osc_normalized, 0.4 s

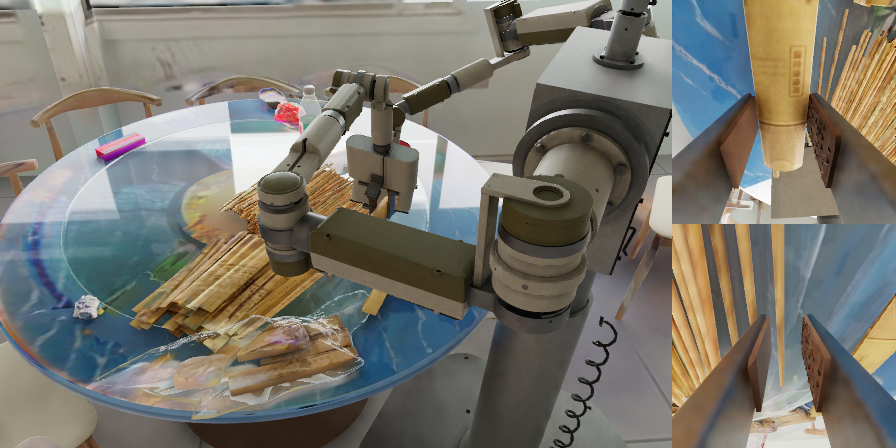R 434 -149 55, -5 35 -93, -99 -14 0, 20. L 377 -55 215, 2 -14 -99, 100 3 1, 33. Camera -47 888 938, 40 -70 -60, -87 -50 0

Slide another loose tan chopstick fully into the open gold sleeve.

[0.013, -0.012, -0.018, 0.000, 0.000, 0.000, 0.52, 0.000, 0.000, 0.000, 0.000, 0.000, 0.000, 0.32]
